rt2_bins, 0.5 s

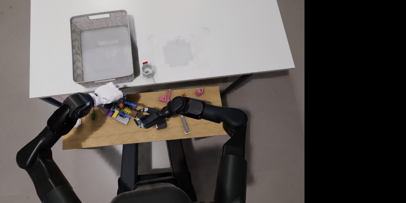R 382 23 52, 42 52 -74, -84 53 -10, 37, tips -55 86 161, -59 141 173, -48 91 112, -66 101 104, -85 106 97. L 425 82 152, -22 -18 -96, 56 -83 3, 25, tips -5 95 162, -6 147 169, 13 109 112, 26 107 111, 47 108 113. Camera 208 -24 1061, 22 -3 -97, -16 -99 -1

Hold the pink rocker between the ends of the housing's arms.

0 121 118 133 128 128 128 139 128 128 128 128 128 128 128 128 128 128 128 128 128 128 128 128 128 128 128 128 128 168 128 128 128 128 128 128 128 128 128 128 128 128 128 128 128
